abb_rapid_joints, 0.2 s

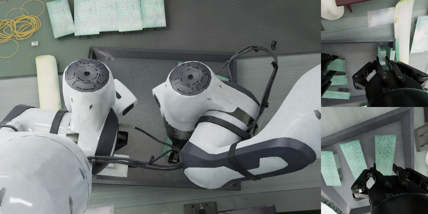R joints -11 32 35 -127 -36 149 -14, 478 -57 21, 0 0 -100, -90 43 0, 59. L joints -52 21 31 -133 -10 150 -6, 489 136 62, 2 9 -100, 18 98 10, 28. Camera 148 37 959, 43 -6 -90, -13 -99 0
T_ROB_R: MoveAbsJ [-10.5,31.7,35.4,-126.9,-36.4,148.9,-14.3], vmax, fine, tool0;
T_ROB_R: g_MoveTo 59.4;
T_ROB_L: MoveAbsJ [-52.5,20.6,30.5,-133.1,-10.4,149.6,-6.4], vmax, fine, tool0;
T_ROB_L: g_MoveTo 28.5;

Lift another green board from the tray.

T_ROB_R: MoveAbsJ [-13.1,28.4,38.5,-127.9,-32.5,146.8,-17.0], vmax, fine, tool0;
T_ROB_R: g_MoveTo 19.2;
T_ROB_L: MoveAbsJ [-53.1,18.8,31.6,-133.3,-8.7,148.1,-7.3], vmax, fine, tool0;
T_ROB_L: g_MoveTo 38.9;
